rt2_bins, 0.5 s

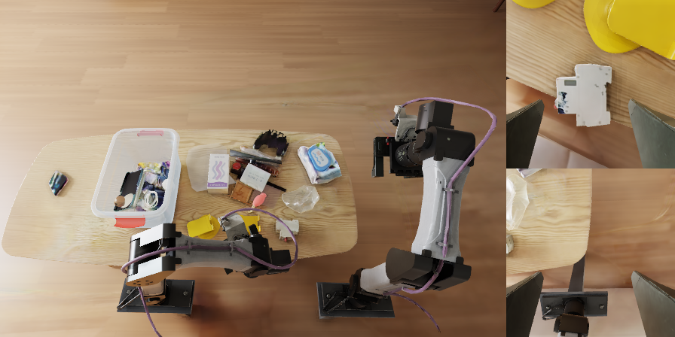R 278 -361 302, 45 -1 -89, -1 -100 0, 87. L 118 56 66, 56 30 -77, 48 -88 1, 85. Camera -129 11 961, 53 1 -85, 2 -100 0

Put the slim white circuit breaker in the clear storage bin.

0 128 128 128 128 128 128 0 127 129 112 129 129 126 8
